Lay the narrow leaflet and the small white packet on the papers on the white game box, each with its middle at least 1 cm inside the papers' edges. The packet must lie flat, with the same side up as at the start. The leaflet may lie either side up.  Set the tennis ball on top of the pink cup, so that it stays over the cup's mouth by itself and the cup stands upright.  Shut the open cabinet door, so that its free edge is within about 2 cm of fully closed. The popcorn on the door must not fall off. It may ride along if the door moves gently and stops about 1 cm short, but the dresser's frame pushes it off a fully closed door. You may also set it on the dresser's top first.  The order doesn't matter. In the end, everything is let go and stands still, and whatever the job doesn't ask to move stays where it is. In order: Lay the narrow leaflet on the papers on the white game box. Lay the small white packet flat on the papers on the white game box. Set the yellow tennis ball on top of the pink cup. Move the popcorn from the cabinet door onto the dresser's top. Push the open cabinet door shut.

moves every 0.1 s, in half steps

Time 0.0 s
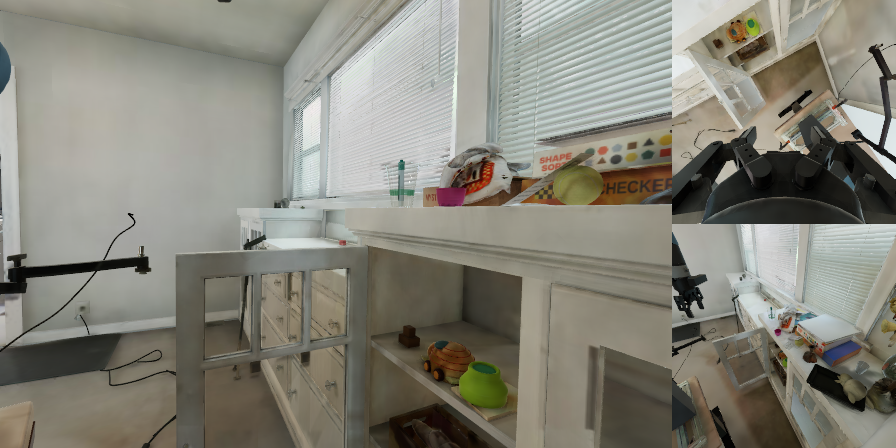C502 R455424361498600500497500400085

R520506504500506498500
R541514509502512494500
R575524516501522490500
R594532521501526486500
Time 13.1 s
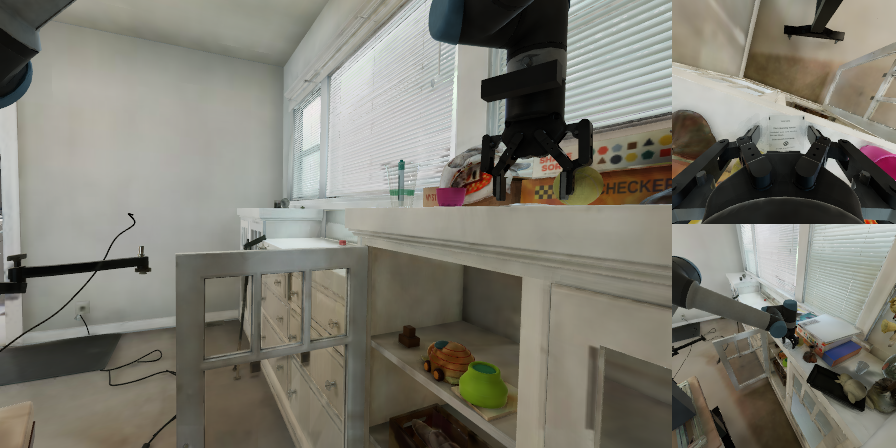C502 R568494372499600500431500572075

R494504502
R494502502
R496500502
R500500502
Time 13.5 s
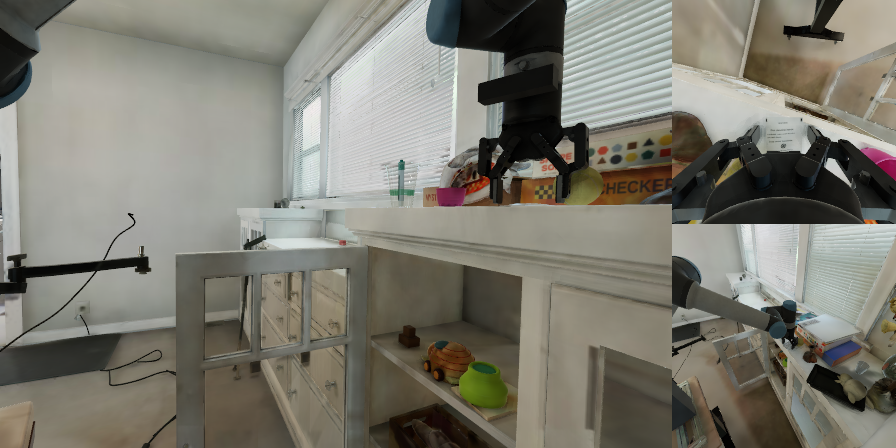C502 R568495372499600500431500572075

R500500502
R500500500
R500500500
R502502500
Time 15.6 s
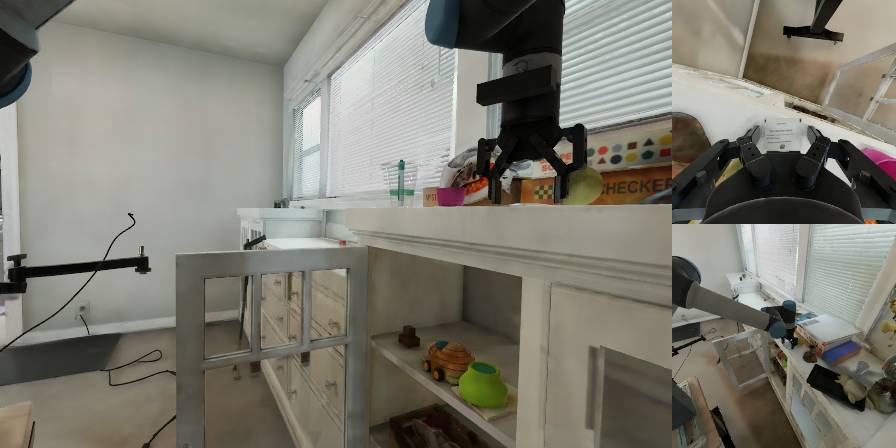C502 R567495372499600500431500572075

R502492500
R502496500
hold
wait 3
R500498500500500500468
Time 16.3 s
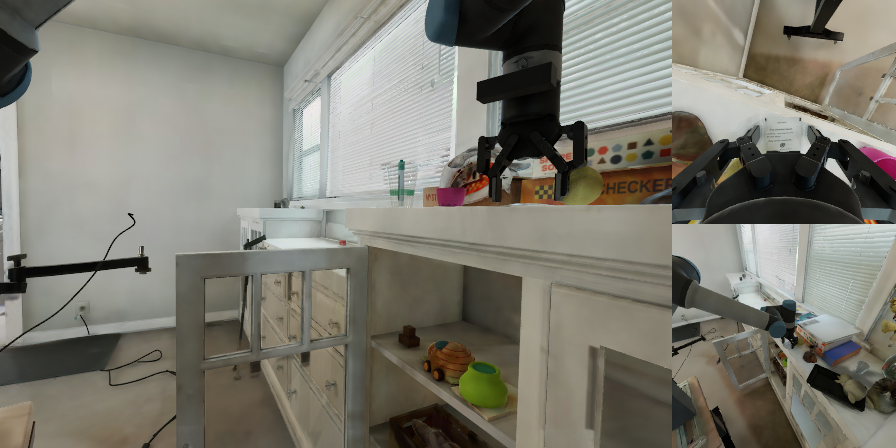C502 R567494372499600500431500572073

R500498500500500500468
R500498500500500500470
R500500500500500500485
R500500498
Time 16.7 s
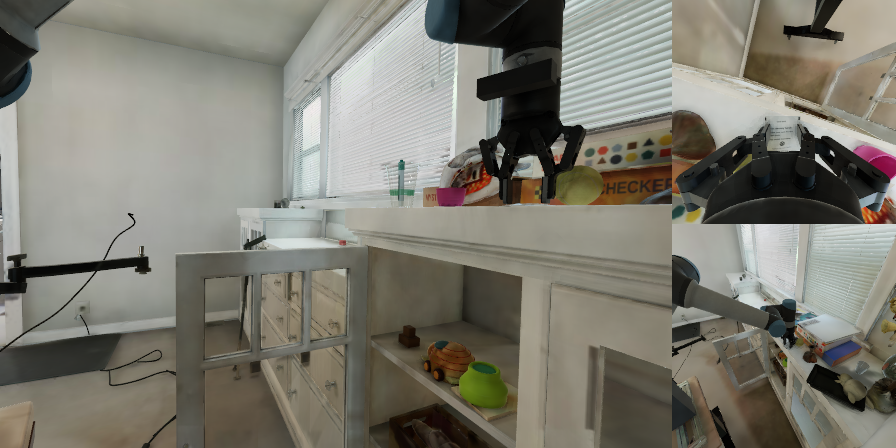C502 R567493372500600500431500572042

R500502498
R500504498
R498504500
hold
R498504500
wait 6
R500498500500500500533
R500496500500500500533
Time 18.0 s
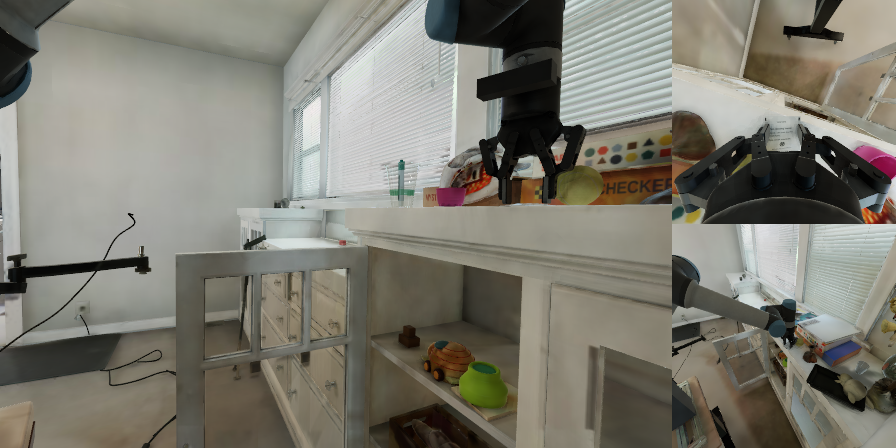C502 R567493372499600500431500572050

R500496500500500500530
R500494500500500500519
R500494500500500500508
R500494500
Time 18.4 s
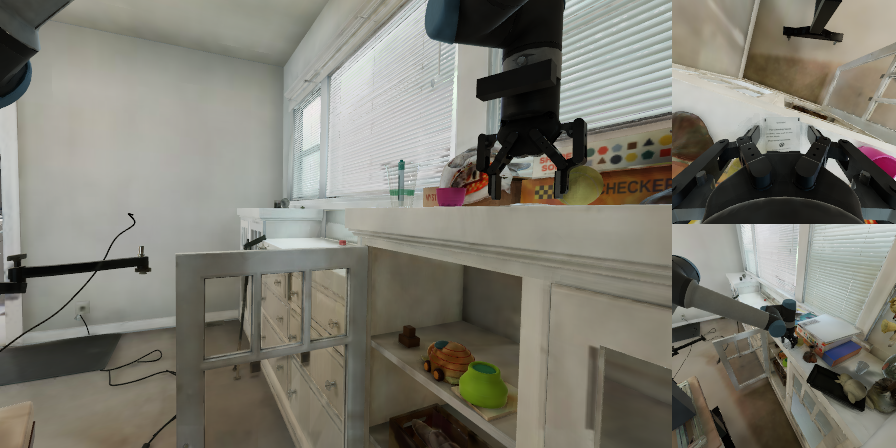C502 R567493372499600500431499572075

R502494500
R502494500
R502494500
R502494500
R502496500
R502496500
hold
R502498498
R500500496
R500502494
R498502494
R498504494
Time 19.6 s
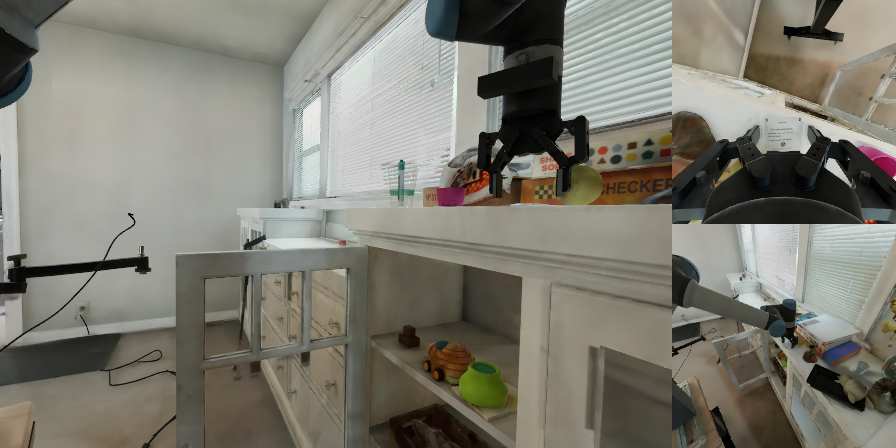C502 R567493372499600500431500572075

R498504496
R498506496
R498508498
R498508498
R498510498
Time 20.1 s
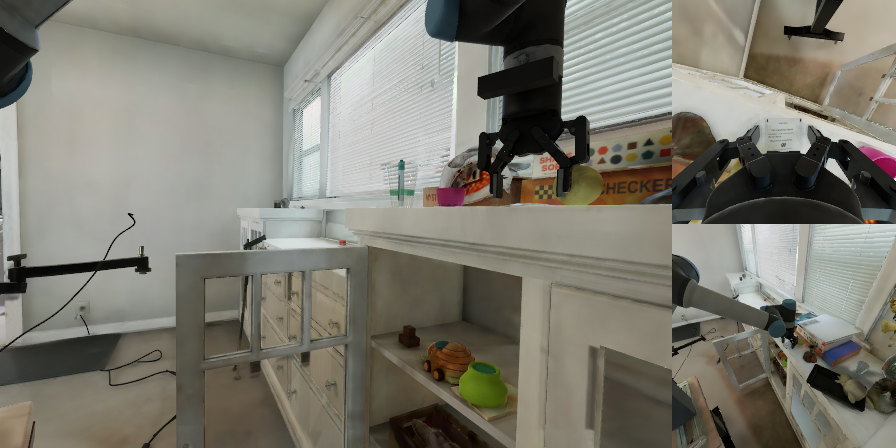C502 R567493371500600500431500572075

R498512498
R498512498
R496514498
R496516498
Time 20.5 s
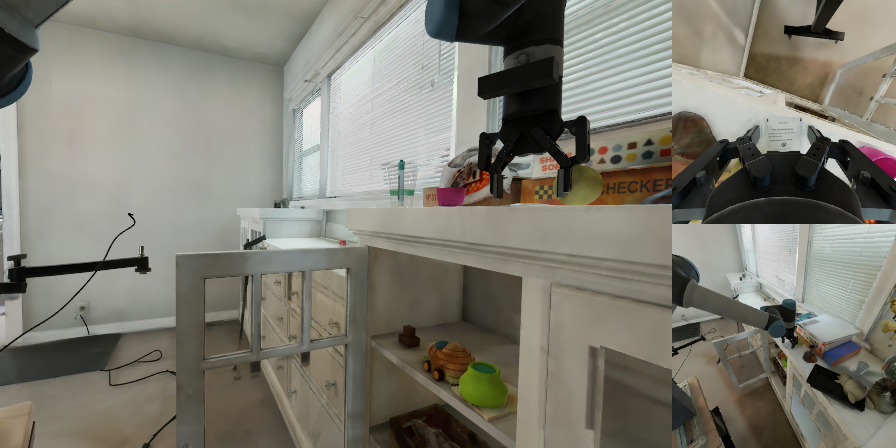C502 R567493371500600500431500572075

R496518498
R496518498
R496520498
R496518498
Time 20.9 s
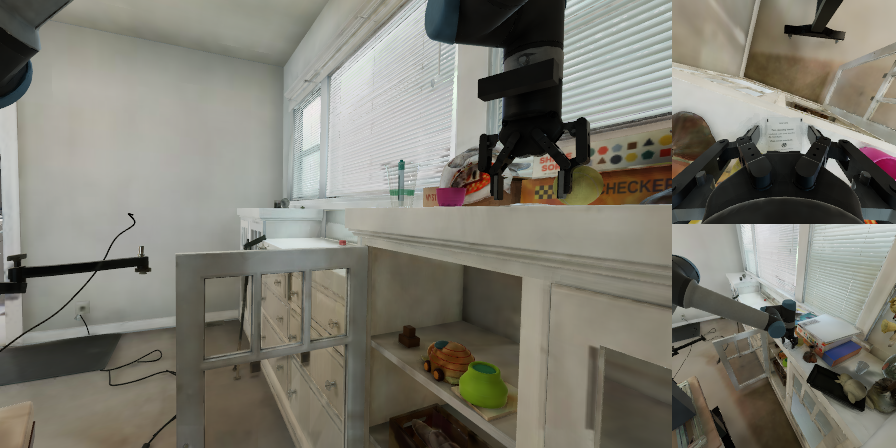C502 R568493371500600500431500572075

R496520498
R496520498
R496520498
R494518496
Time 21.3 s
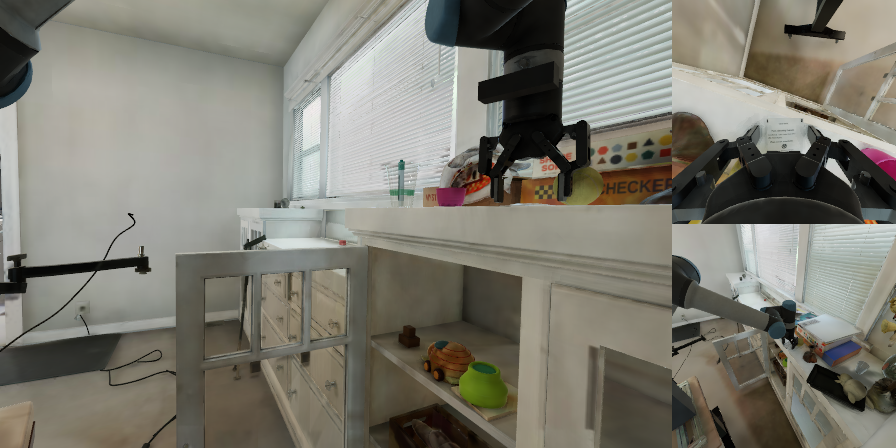C502 R568494371500600500431500572075

R494520496
R494520498
R496518498
R496518498
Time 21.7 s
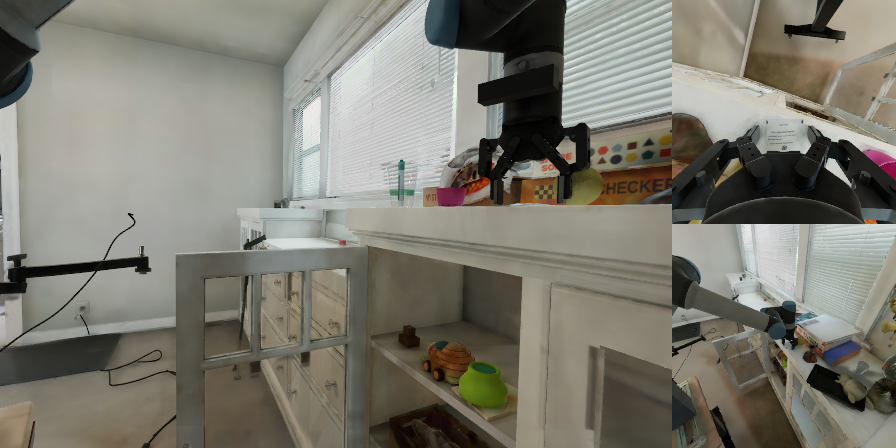C502 R567495371500600500431500572075

R496518498
R496514498
R500500500
hold
hold
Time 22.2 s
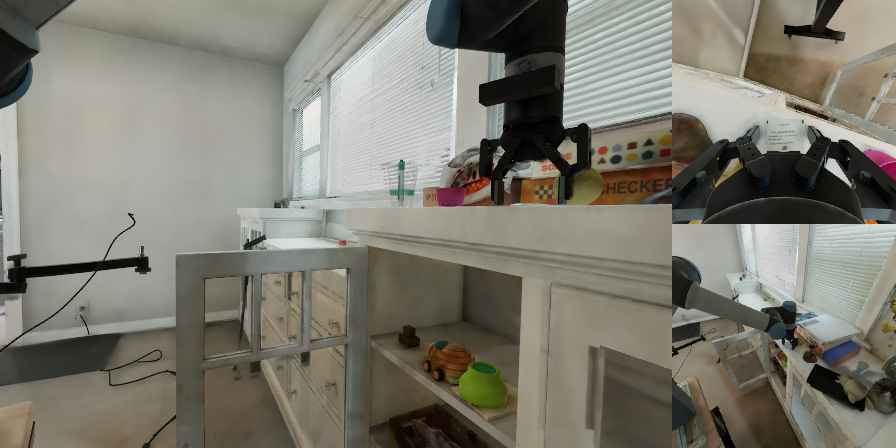C502 R568495371500600500431500572075

R498506500
R498502500
R498496500
R498494500
R500494500
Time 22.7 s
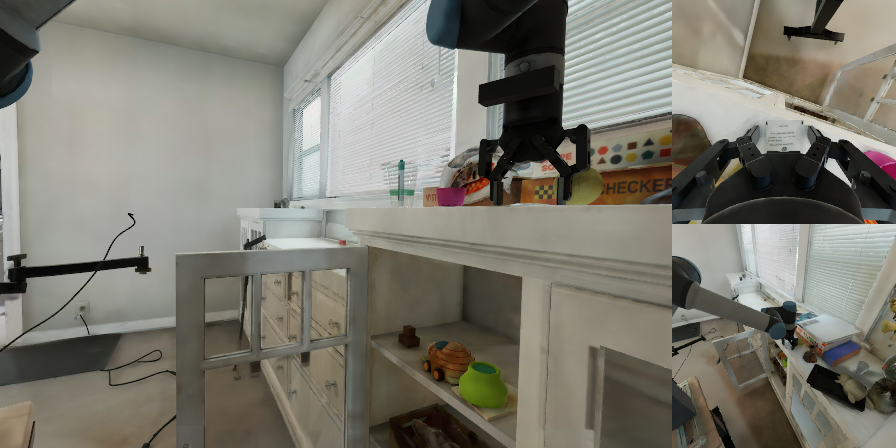C502 R567495371499600500431499572075

R502494500
R502494500
R502494500
R502496500
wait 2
R500498500500500498468
R500498500500500498468
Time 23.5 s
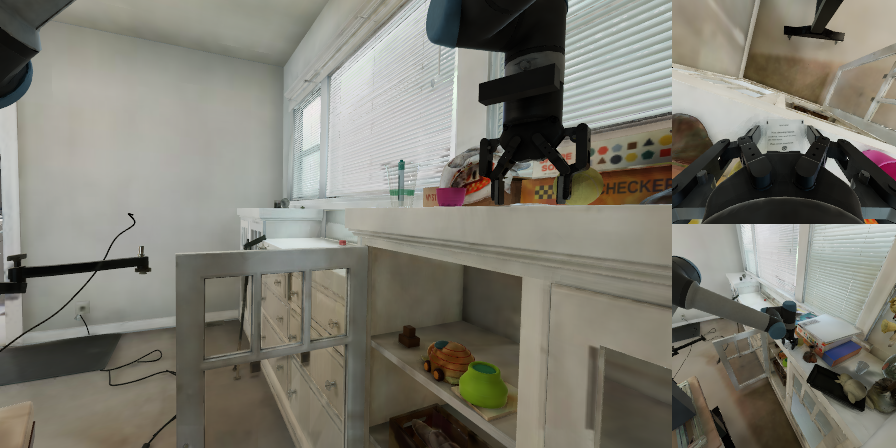C502 R568495371500600500431500572066

R500498500500500498470
R498500500500500500484
R496502500500500500487
R498504500500500500487
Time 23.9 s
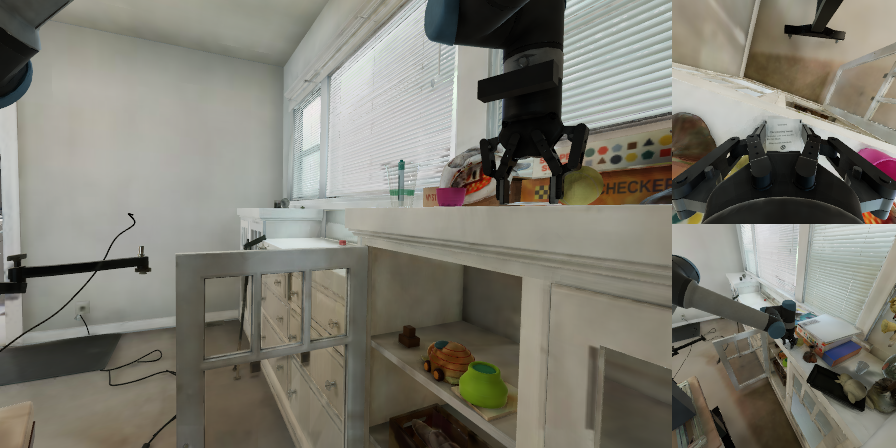C502 R567494371500600500431500572055

R496504500500500500487
R498504500
R498504500
R498504500
R498504500
R498504500
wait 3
R473488510
R445474518
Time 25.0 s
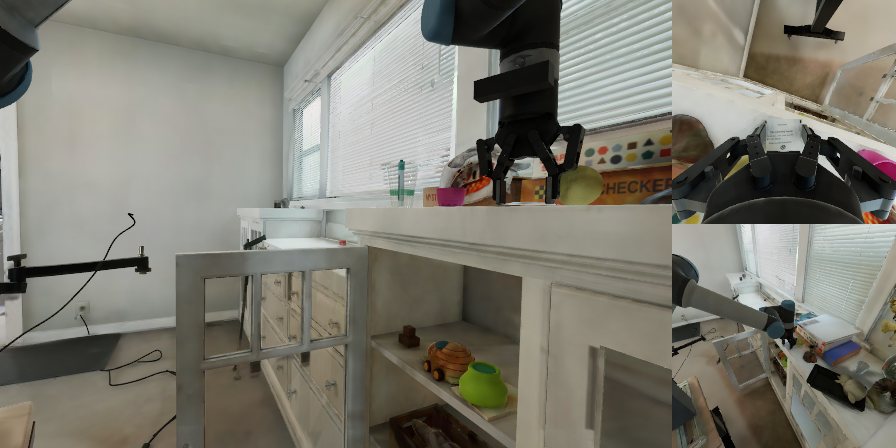C502 R566494371500600500431500572055

R446424506502502498490
R469386484506504496490
R493356466508506493490
R501356460507506491490
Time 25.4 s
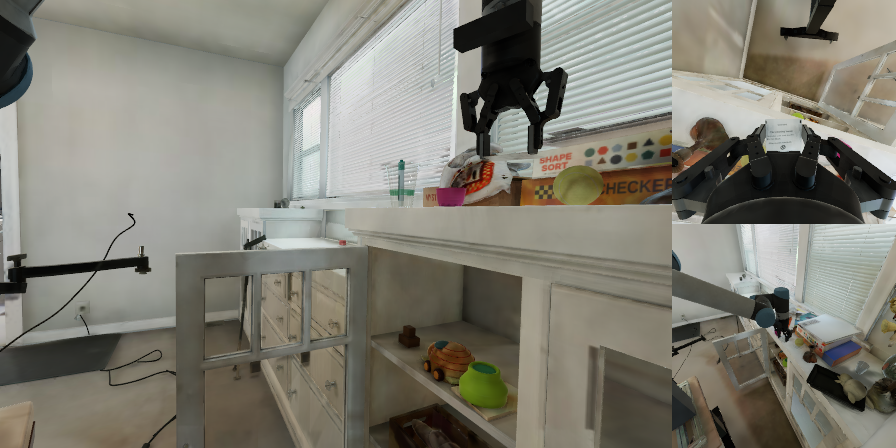C502 R559474369503600503433500574055

R533362463507510491490
R558370467507514491490
R603416488504520496490
R629460504502524498490
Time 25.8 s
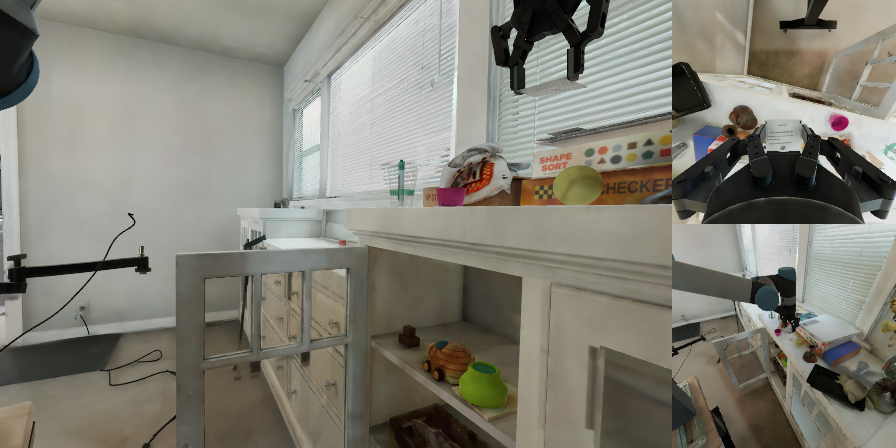C502 R568454365507600506439500579055

R648500519500528500490
R646508523500528498490
R636522524500524500490
R626532524500522500490
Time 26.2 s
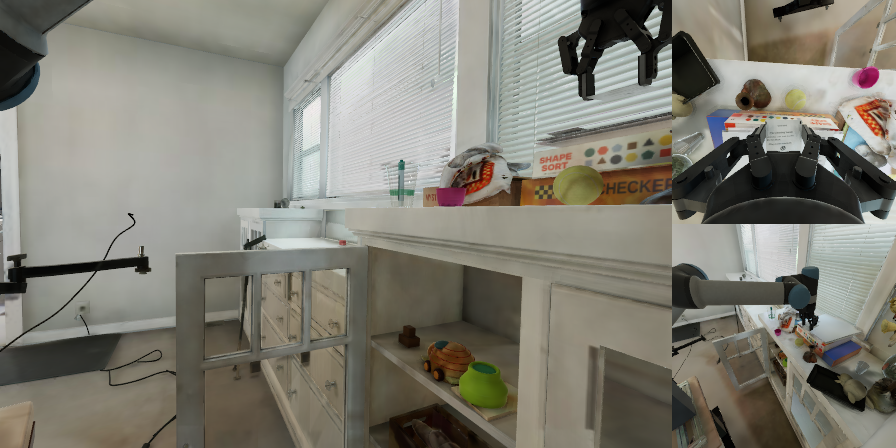C502 R598455368509599505455500589055

R584546520500514502490
R551554516500506500490
R517536509
R506516506
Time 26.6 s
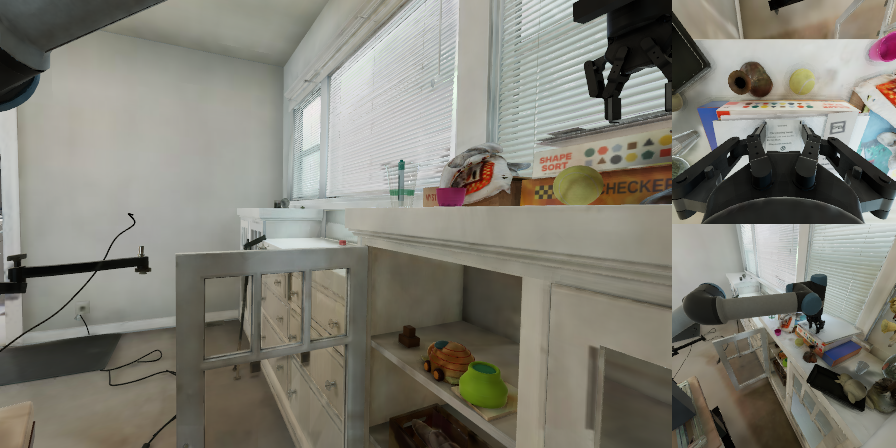C502 R607462370509599504459500591055

R500502504
R500500504
R500500504
R498502504
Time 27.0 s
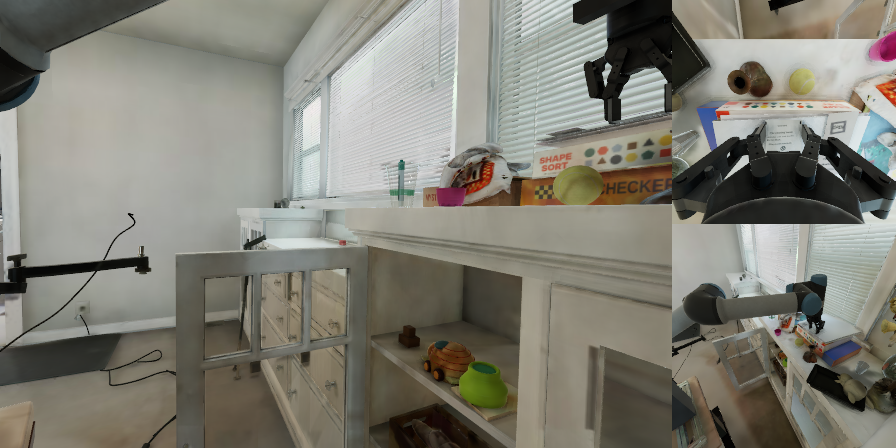C502 R607462371509599504459500591055

hold
hold
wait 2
R500500500500500500520
R500500500500500500520
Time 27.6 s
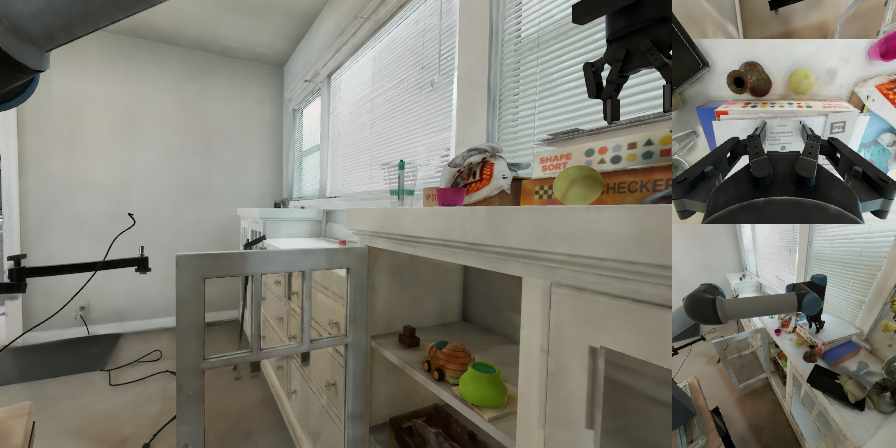C502 R607462371509599504459500591060

R500500500500500500520
R500500500500500500511
hold
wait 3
R486474495
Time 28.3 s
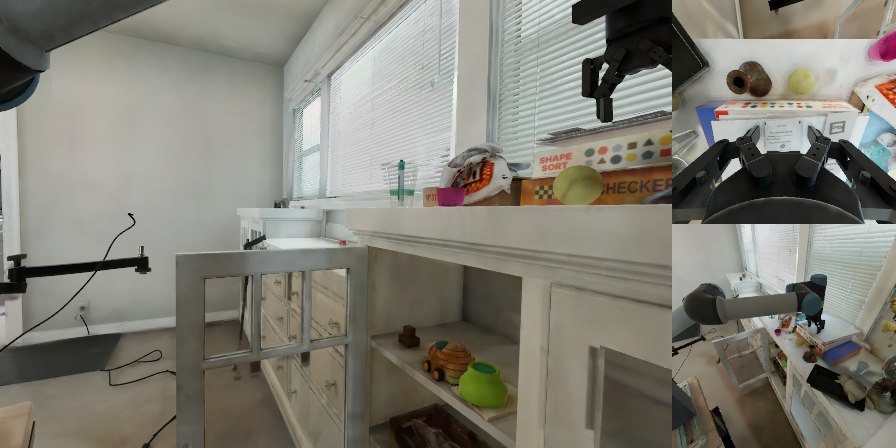C502 R607462371509599504459500591075

R471448490
R427460492
R395492496502500496500
R394546504
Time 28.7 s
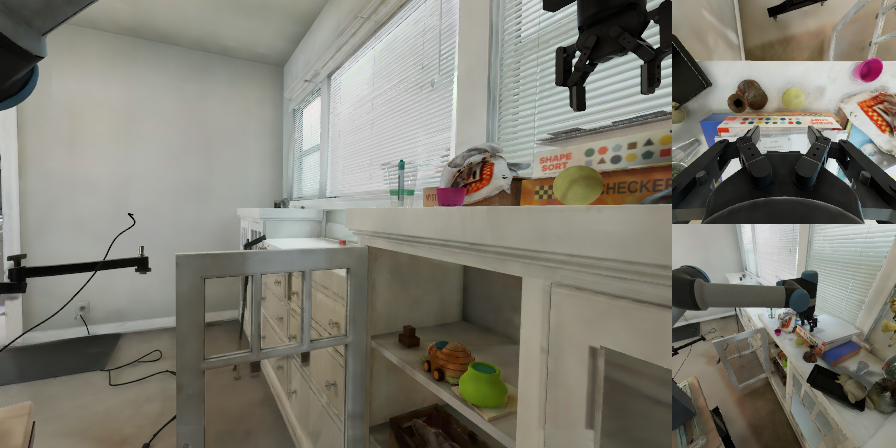C502 R593459370509599505459500591075

R421576510502502494500
R455590512
R473576510502500496500
R492538507
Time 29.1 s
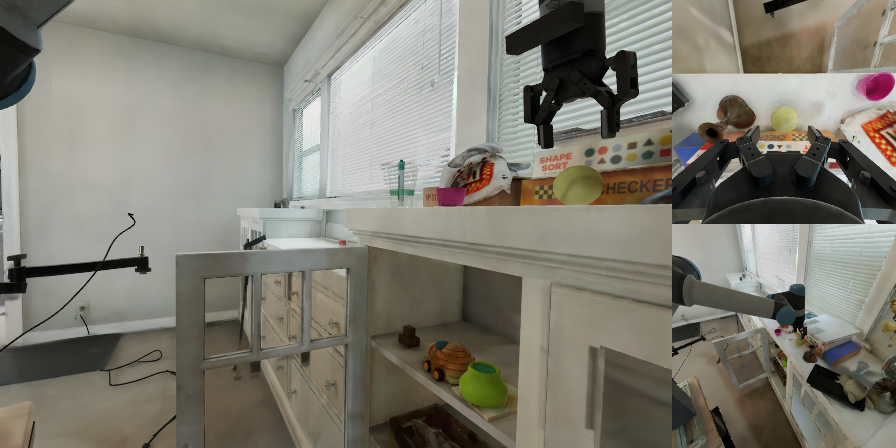C502 R585474372512599506459500591075

R496518502
hold
hold
R504534502
R508568503
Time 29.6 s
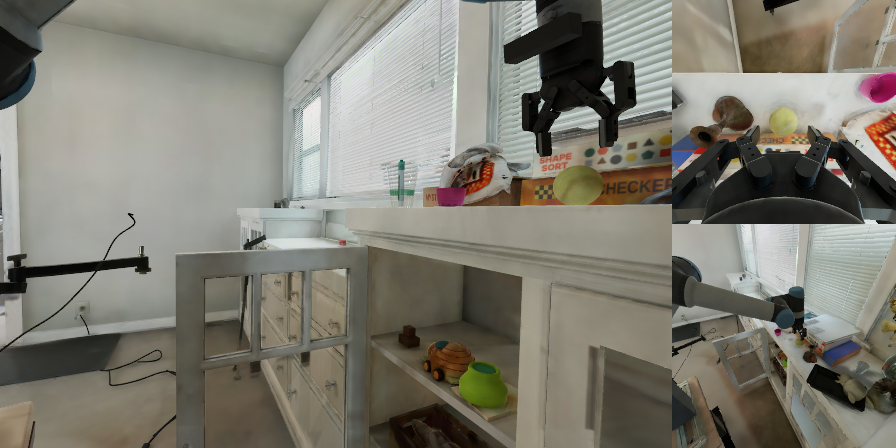C502 R585478372512599506459500591075

R510586505
R508580503
R504550502500502502460
R500524500500502502460
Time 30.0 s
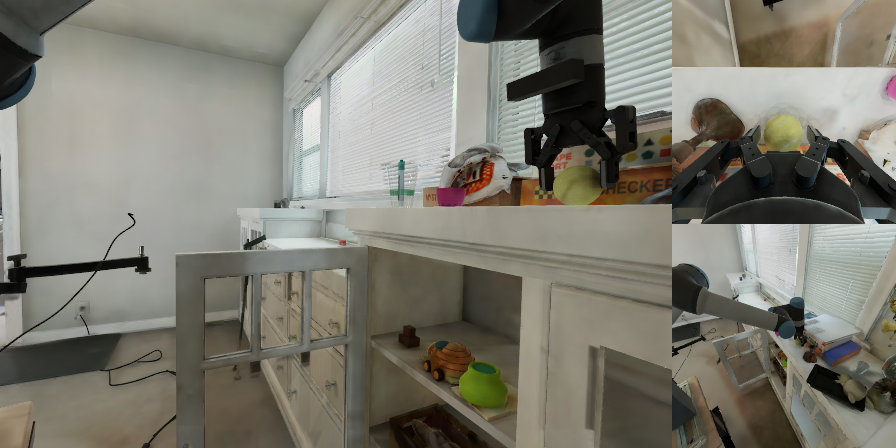C502 R586489373512599506459500591065

R498504500500500500462
R500504500500500500477
R500504500500500500478
R498504500500500502478
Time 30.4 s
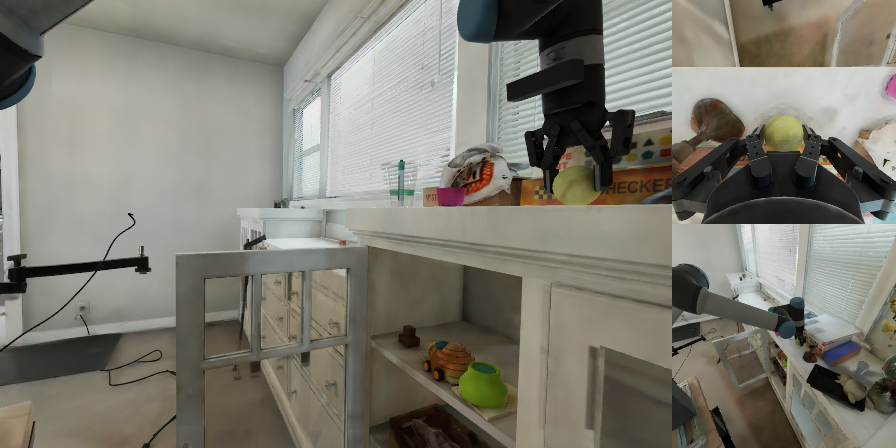C502 R586489373512599506459500591057

R498504500500500500478
R498504500
R500504500
R498504498
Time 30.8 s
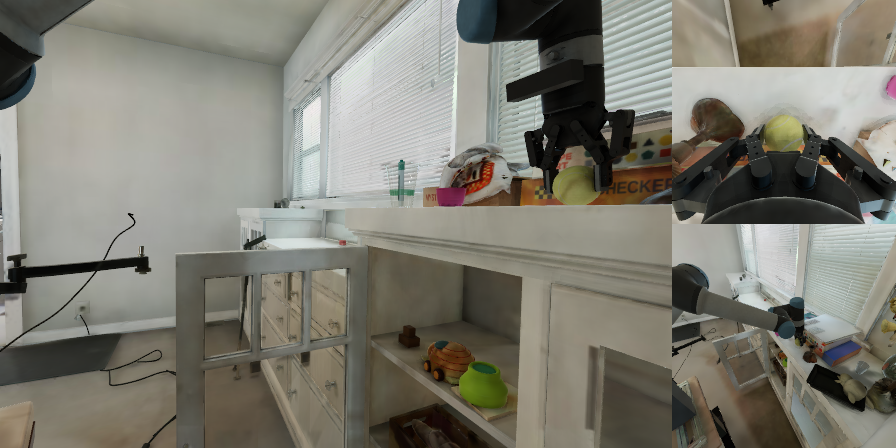C502 R586489373513599506459500591057

R498504498
R498504498
R492476501
R484446503
R460420525
R441414547
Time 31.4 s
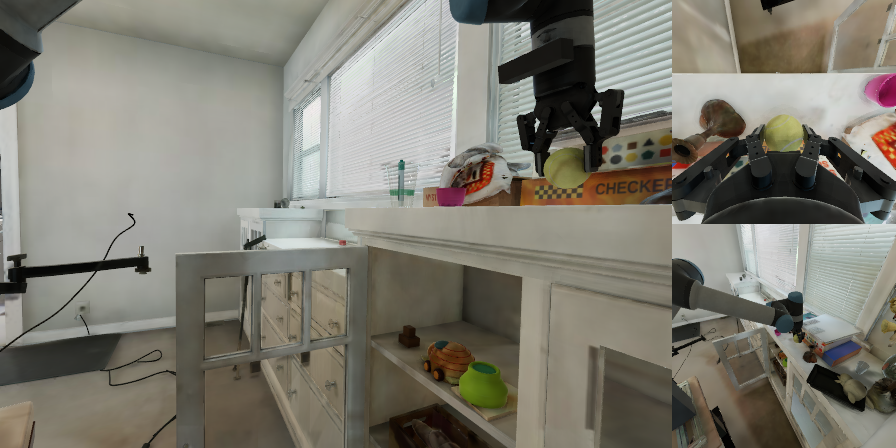C502 R582481376512599506459499591057

R420440576
R413466591
R406488602
R408486601
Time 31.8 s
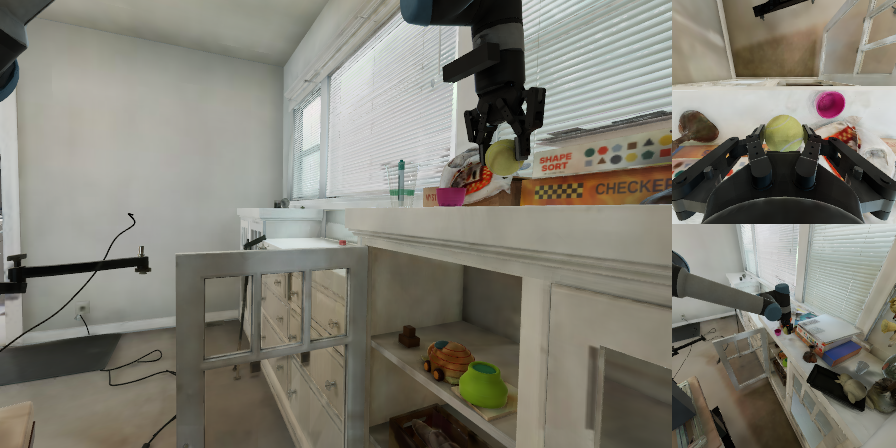C502 R565476392511599506459499591057

R413492595
R421498588
R446514560
R469526537
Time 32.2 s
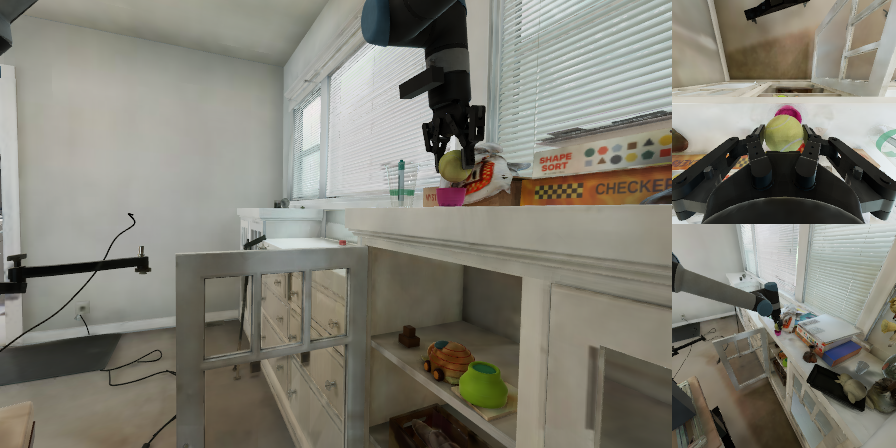C502 R552478406512599506459499591057

R491518513
R496506504
R500496500
R500496500
R502494500
R502494500
R502496500
R502496500
R500496500
hold
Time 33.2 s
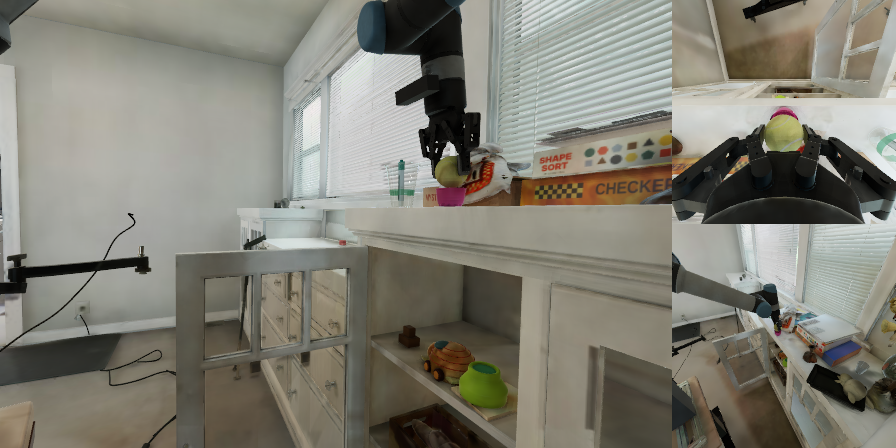C502 R551480407512599506459500591057

hold
hold
hold
R500498500500500500518
R500498500500500500518
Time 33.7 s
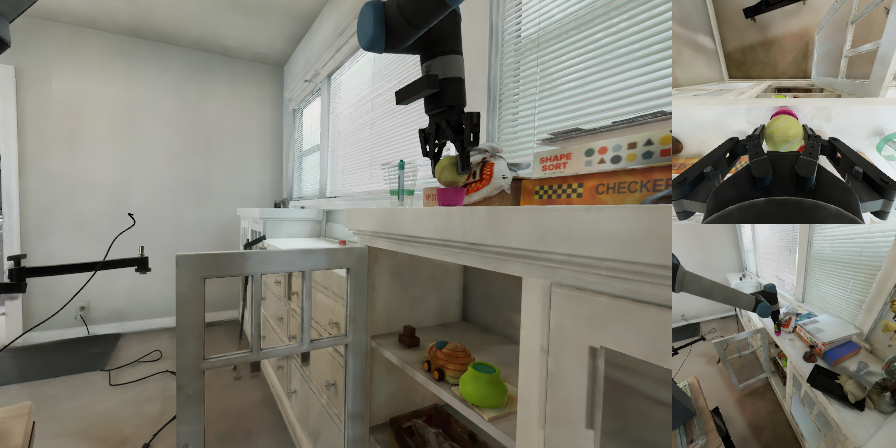C502 R551480407512599506459500591061

R500498500500500500518
R502500500500500500511
hold
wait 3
R496468498
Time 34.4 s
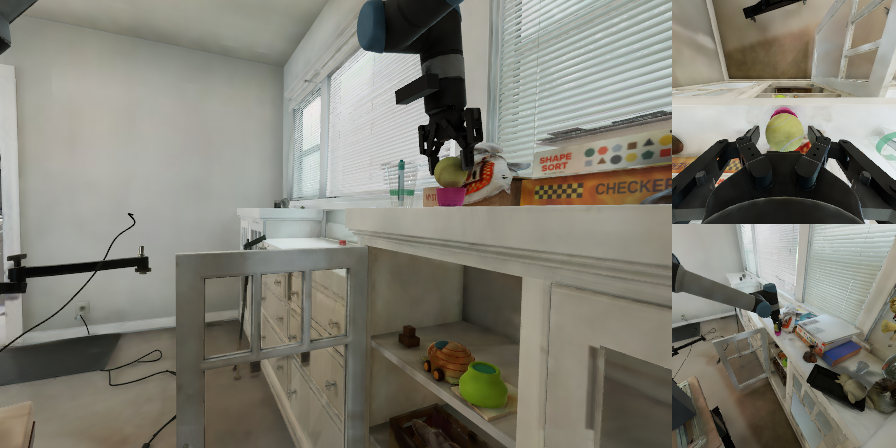C502 R551479407512599506459500591075

R492436497
R461416511496472500500
R436420529494446498500
R411454545492420499465
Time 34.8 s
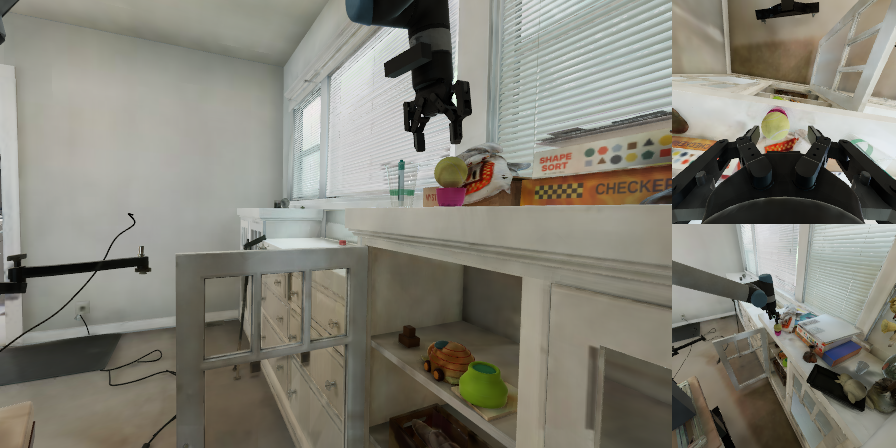C502 R543466410511599506441502580074

R406486549492416497465
R399516548490410499467
R401520546490410497482
R401526542490408499495
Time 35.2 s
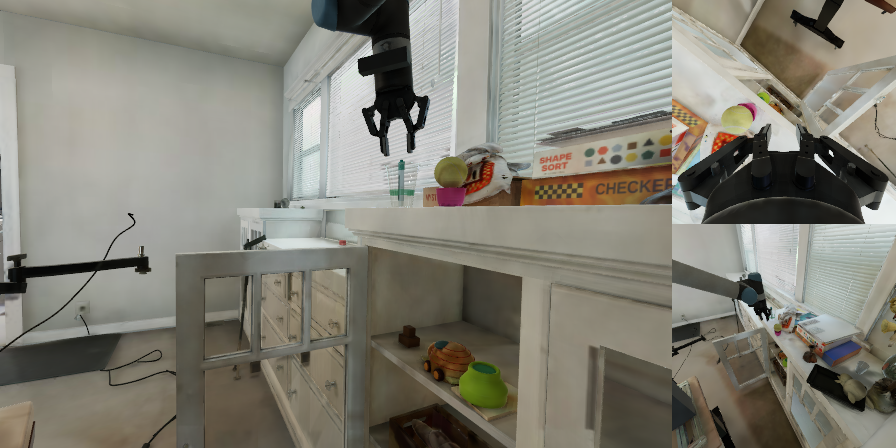C502 R526468419509599505407507536040

R401530542490408499500
R401532542490410499500
R401534542490410497500
R401534540492410499500
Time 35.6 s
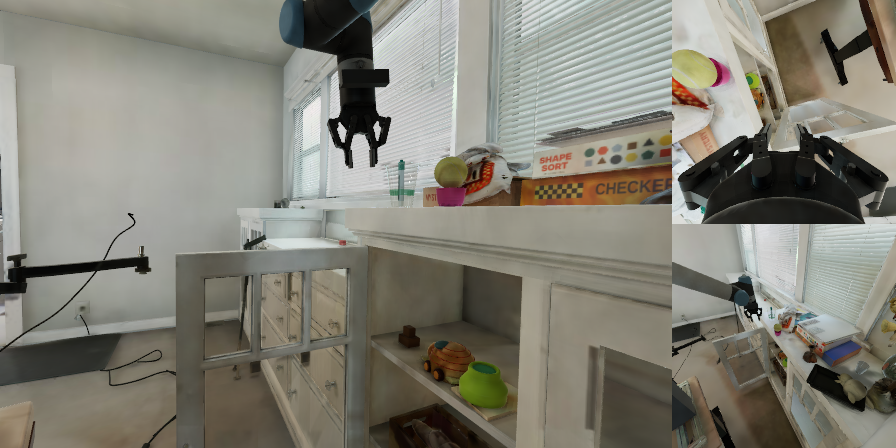C502 R508474426507600504403508478040

R401534540492408499500
R401532540494410500500
R401532540496408500500
R403532538496410502500
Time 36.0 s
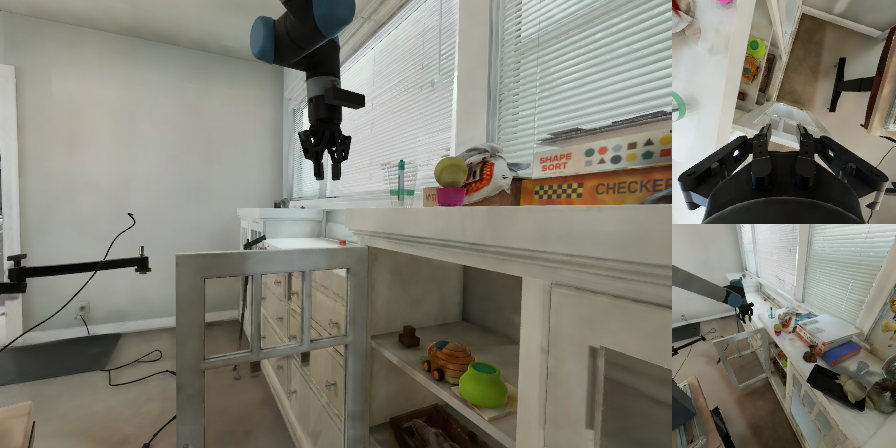C502 R490480434505600504431506428040

R403534540496408502500
R403534540494410502500
R401536540494408502500
R403540538494410502500
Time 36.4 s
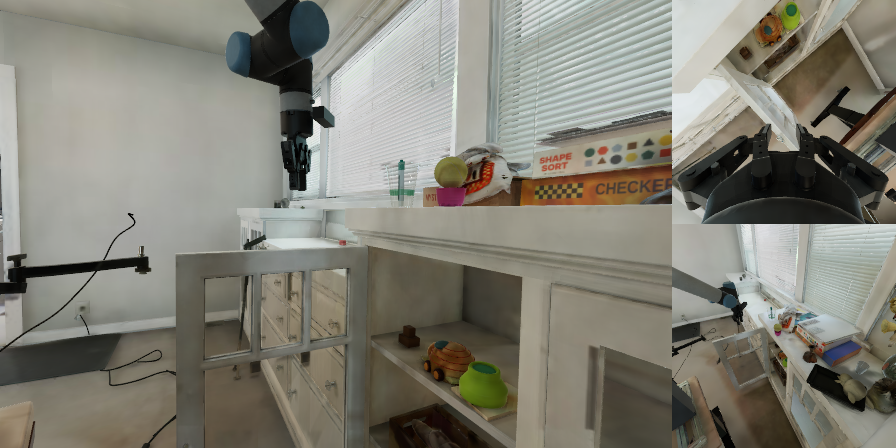C502 R473485441502600503482503402040

R400544536496408502500
R404564535496412502500
R406582533494414502500
R436592523494442502500
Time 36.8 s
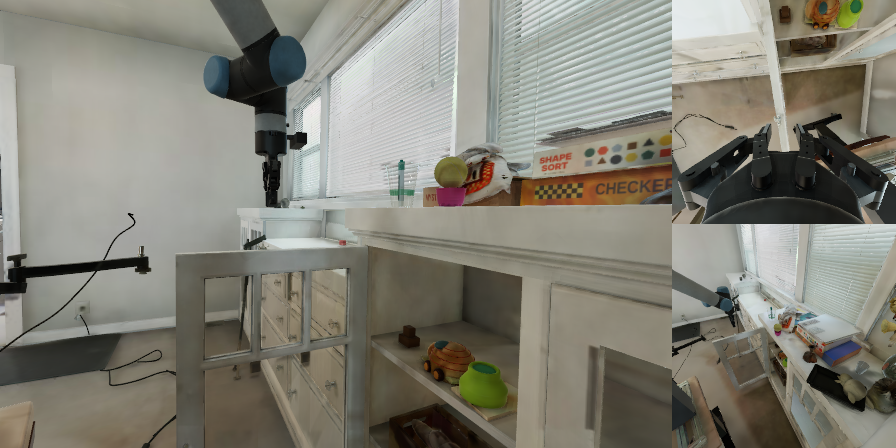C502 R456496448500600501536500407040

R461590511496468502500
R486558501498492502500
R492530497
R496508496
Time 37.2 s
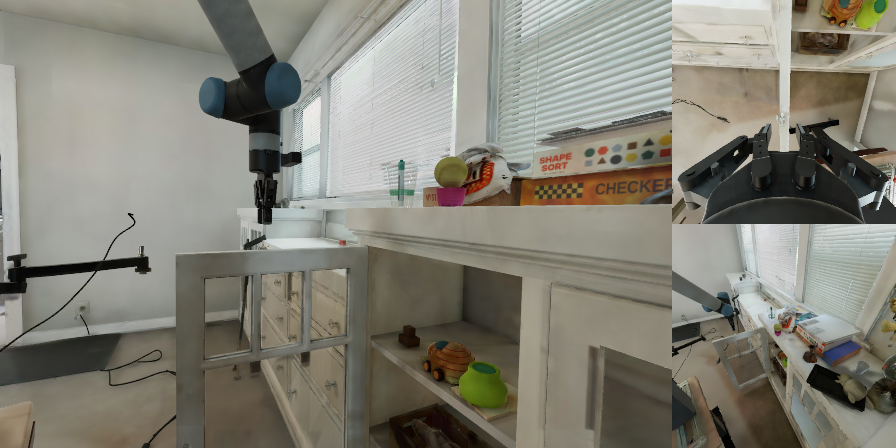C502 R454505449500600500544500410040

R496506496
R496506498
R496506498
R498504498
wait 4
R502520502
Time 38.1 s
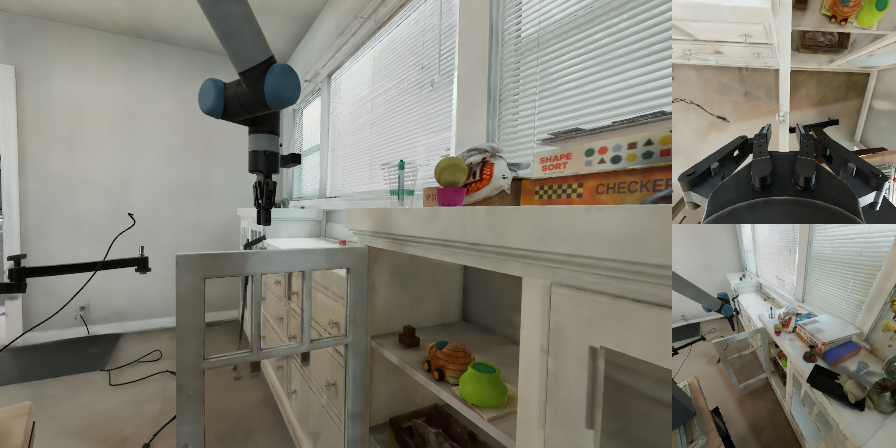C502 R453506449499600499544500410040

R502540506
R503556508
R503554508
R502546506
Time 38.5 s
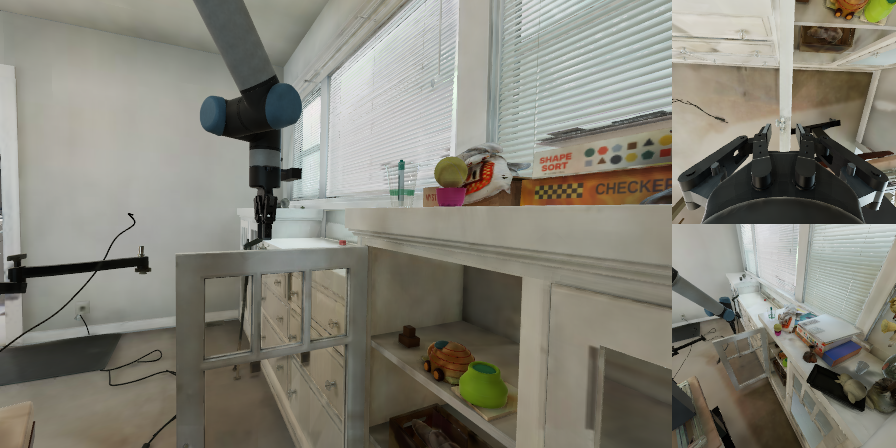C502 R453514449499600499544500410040

R502536504
R502518504502500500460
R502506504502500500460
R500498502500500500463
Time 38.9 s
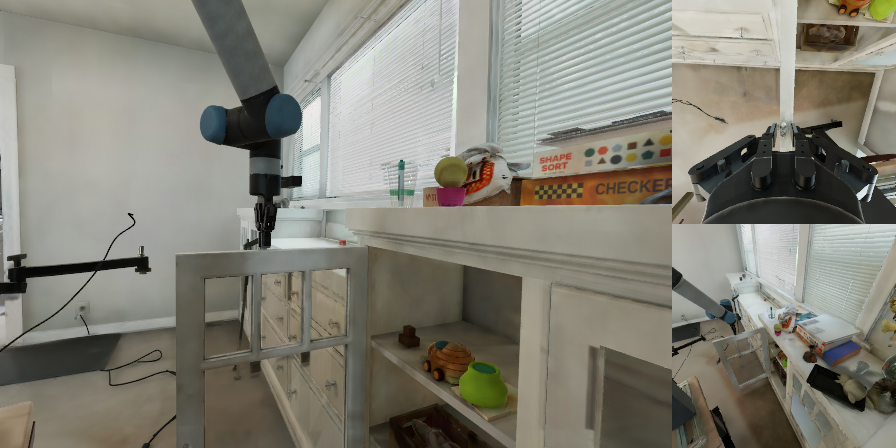C502 R453518450499600500545500410016

R502498500500500500477
R502498500500500500491
R502498502500500500492
R500498500500500500492
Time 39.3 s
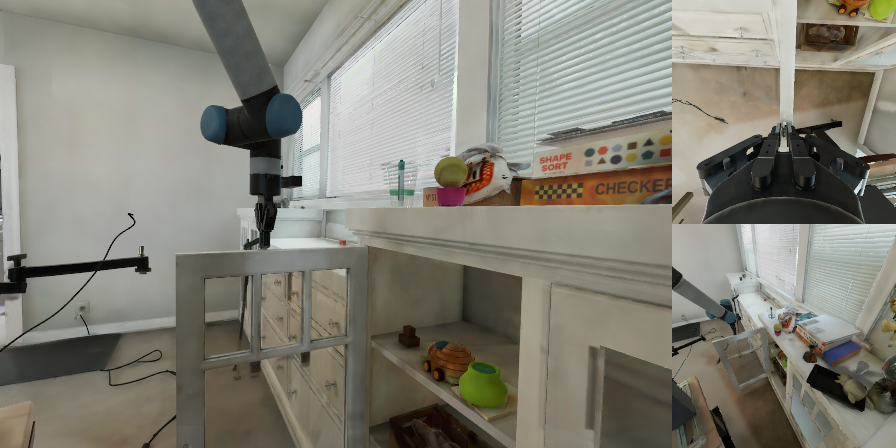C502 R454518450499600499544500410008

hold
hold
hold
hold
R504464504
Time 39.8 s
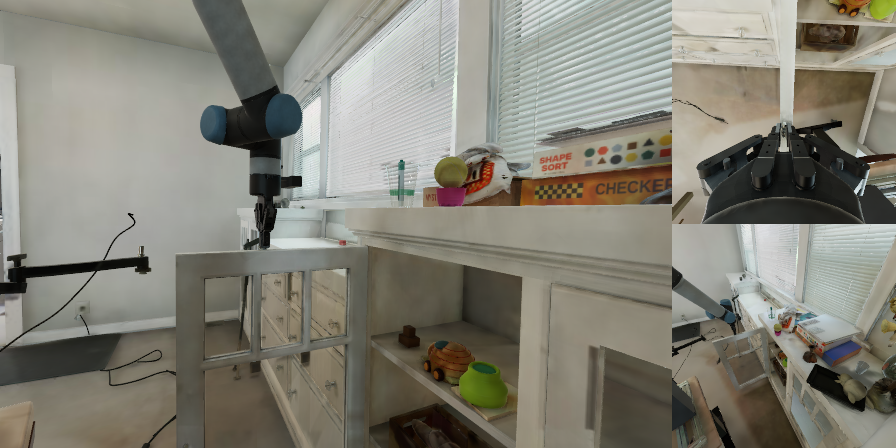C502 R453518450499600499545500410008

R509432507500502498492
R545408533502508496492
R576410554503516492492
R604420574503520490492
